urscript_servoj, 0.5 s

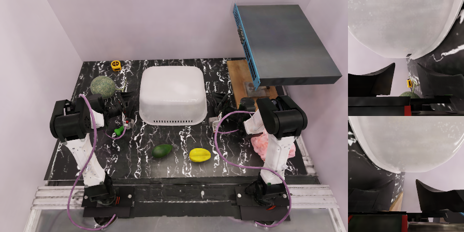R joints 8 120 37 67 -46 -100, 436 -154 59, 57 80 -20, 14 14 98, 63. L joints 10 120 46 45 69 115, 449 241 62, 48 -86 -18, -13 13 -98, 64. Camera -116 24 852, 50 2 -86, 0 -100 -2
servoj([0.1322, 2.0916, 0.6391, 1.1752, -0.8031, -1.7424]) # right
rq_move(68) # right
servoj([0.1788, 2.0912, 0.7997, 0.7830, 1.2051, 2.0069]) # left
rq_move(67) # left

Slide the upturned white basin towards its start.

servoj([0.1326, 2.0907, 0.6364, 1.1865, -0.8021, -1.7324]) # right
rq_move(65) # right
servoj([0.1788, 2.0912, 0.8050, 0.7800, 1.2121, 1.9930]) # left
rq_move(69) # left
